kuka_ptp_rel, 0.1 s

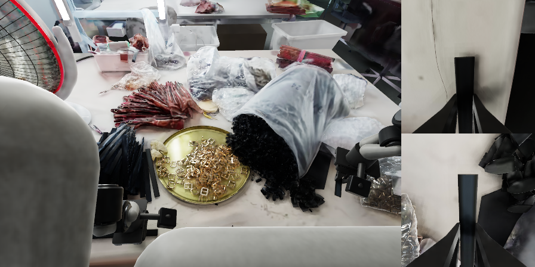R joints -74 61 -101 -78 -40 -37 -28, 377 -366 63, -1 0 -100, 48 88 0, 16. L joints -42 79 -92 -133 -6 47 -27, 243 225 12, 0 -2 -100, -100 -4 0, 16. Torso joints 627. Base. Camera 63 63 590, 69 -1 -72, -1 -100 1

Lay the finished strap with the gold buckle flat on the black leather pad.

R: PTP_REL {A1 0.51, A2 -0.47, A3 0.24, A4 0.53, A5 -0.16, A6 0.00, A7 0.22}
R: GRIP(0.4)
L: PTP_REL {A1 -0.03, A2 0.01, A3 -0.01, A4 0.04, A5 0.00, A6 0.05, A7 -0.01}
L: GRIP(1.4)
